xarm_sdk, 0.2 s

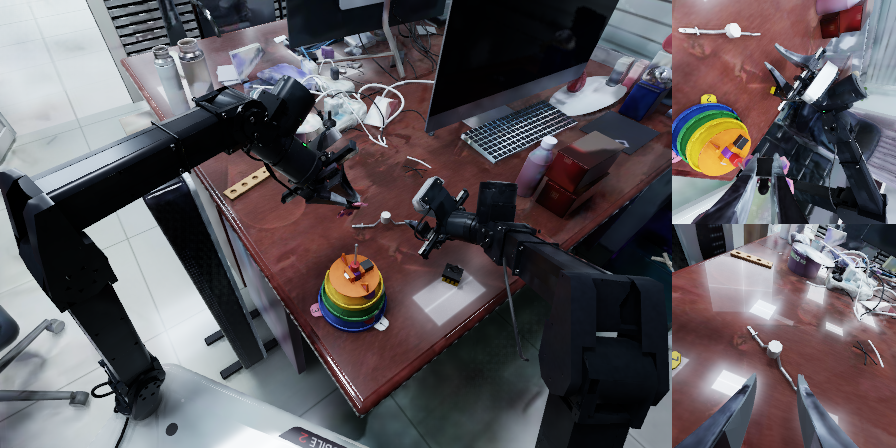R 498 -35 88, 36 81 -45, 93 -28 24, 37. L 368 72 223, 25 -68 -69, 15 -67 72, 14. Camera -43 -61 654, 61 24 -75, 36 -93 0
right.set_servo_cartesian([498.0, -35.0, 87.7, 151.8, -59.0, 98.1])
right.set_gripper_position(359)
left.set_servo_cartesian([368.0, 71.8, 222.5, 133.6, -3.7, 16.4])
left.set_gripper_position(135)

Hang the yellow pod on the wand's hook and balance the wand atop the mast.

right.set_servo_cartesian([508.0, -9.1, 60.6, 175.6, -61.1, 73.9])
right.set_gripper_position(361)
left.set_servo_cartesian([366.5, 73.0, 221.2, 133.9, -3.3, 16.5])
left.set_gripper_position(0)
